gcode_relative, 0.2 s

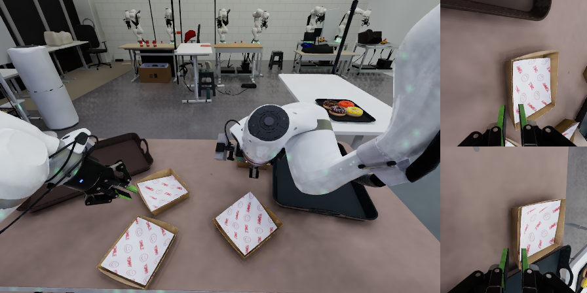R 537 -143 70, 63 -10 -77, 76 -12 64, 21. L 397 228 72, 34 -44 -83, 51 -65 56, 22. Camera 12 -30 493, 82 0 -57, 0 -100 0

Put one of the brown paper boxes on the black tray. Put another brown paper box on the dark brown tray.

T1 G91 G1 X5.5 Y-2.5 Z-5.7 A0.0 B0.0 C0.0 S21.7
T2 G91 G1 X2.7 Y-3.4 Z-7.4 A-0.1 B-0.1 C0.0 S22.1
